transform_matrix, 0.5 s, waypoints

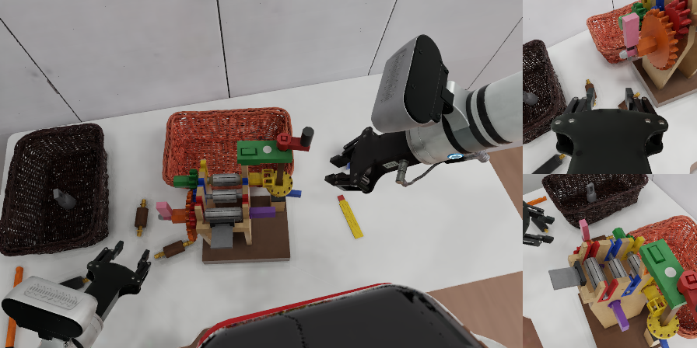R 318 -120 339, 27 46 -85, 86 -51 0, 25. L 311 229 173, 77 -32 -56, -48 -86 -16, 42. Camera 112 38 792, 44 -10 -89, -21 -98 0
right matrix: 0.428 0.862 0.272 0.318 0.730 -0.507 0.458 -0.120 0.533 0.003 -0.846 0.339; gripper: 0.025
left matrix: 0.431 -0.478 0.765 0.311 -0.388 -0.864 -0.321 0.229 0.815 -0.158 -0.558 0.173; gripper: 0.042

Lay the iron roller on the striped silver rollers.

right gripper: 0.026
left matrix: 0.412 -0.819 0.400 0.306 -0.791 -0.539 -0.288 0.315 0.452 -0.198 -0.870 0.115; gripper: 0.041
